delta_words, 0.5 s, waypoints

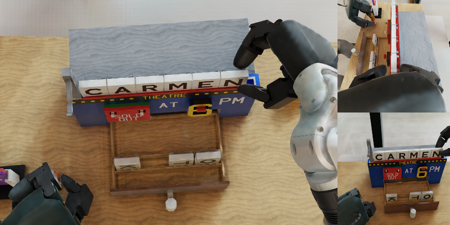R 100 647 258, -73 68 -5, -7 0 100, 24, tips -26 63 124, -26 94 123, -58 39 54. L -163 772 145, -8 62 78, 100 1 10, 19, tips 13 68 124, 12 89 123, 46 35 50. Camera 880, 0 95 31, 100 0 0

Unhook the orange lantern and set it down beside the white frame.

R right 0 open 6t500501500i500499500 L right 1 down 7 near 3 tipnear 1 cw 1 close 8i500500500
